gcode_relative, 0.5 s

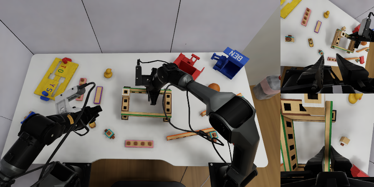R 356 -2 91, 11 30 -95, 99 -6 10, 15. L 194 208 242, 40 -23 -89, 32 -87 37, 38. Camera 12 8 854, 40 3 -92, 0 -100 -4

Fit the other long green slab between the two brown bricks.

T1 G91 G1 X-10.8 Y-3.4 Z-26.0 A-1.6 B4.1 C0.6 S0.0
T2 G91 G1 X0.0 Y0.0 Z0.0 A0.0 B0.0 C0.0 S38.1
